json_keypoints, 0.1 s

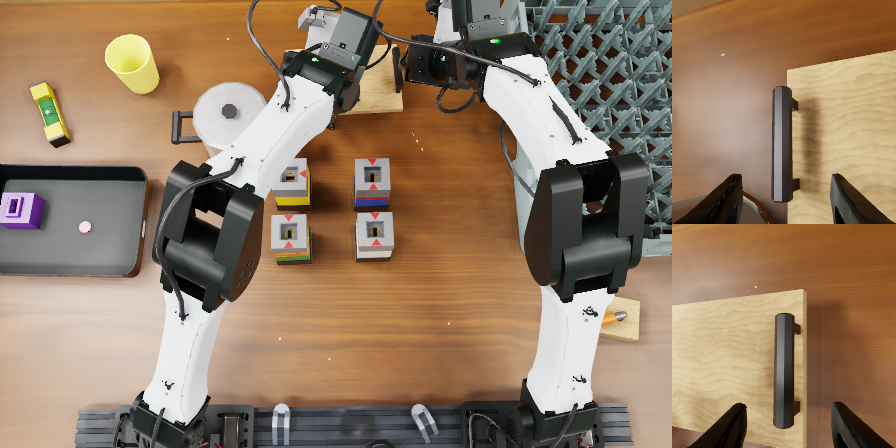R 549 -104 112, 49 36 -79, 5 -92 -38, 43. L 535 80 111, 60 32 -73, 4 -93 -38, 43. Camera 33 24 898, 30 0 -95, -1 -100 -1
{"right": {"points": [490.0, -146.7, 207.6, 547.3, -74.9, 124.3, 550.4, -133.0, 100.2]}, "left": {"points": [462.5, 41.9, 198.8, 535.7, 51.2, 99.1, 533.4, 109.6, 122.9]}}

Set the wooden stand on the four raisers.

{"right": {"points": [490.7, -145.2, 205.7, 547.9, -73.2, 122.3, 550.9, -131.8, 98.0]}, "left": {"points": [463.2, 42.9, 197.1, 536.1, 51.9, 96.9, 533.7, 111.1, 120.9]}}
